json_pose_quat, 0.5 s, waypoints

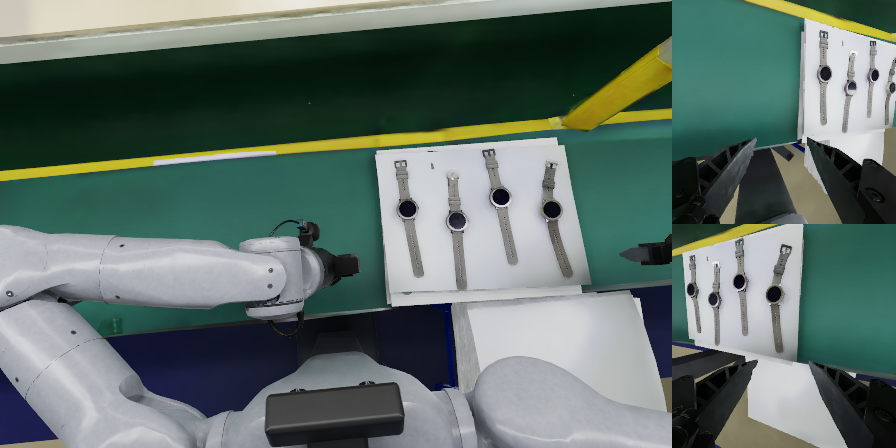R 181 -562 182, 8 31 -95, 2 -95 -31, 60. L 207 -11 180, 8 -31 -95, -3 -95 31, 60. Camera 159 -9 990, 16 -2 -99, -10 -100 0
{"right": {"position": [0.181, -0.562, 0.182], "rotation": [0.157, -0.987, -0.002, -0.042], "gripper": 0.060}, "left": {"position": [0.207, -0.011, 0.180], "rotation": [0.156, 0.987, -0.008, 0.041], "gripper": 0.060}}

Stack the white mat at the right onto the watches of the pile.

{"right": {"position": [0.182, -0.563, 0.184], "rotation": [0.156, -0.987, -0.003, -0.043]}, "left": {"position": [0.208, -0.011, 0.182], "rotation": [0.156, 0.987, -0.009, 0.043], "gripper": 0.061}}
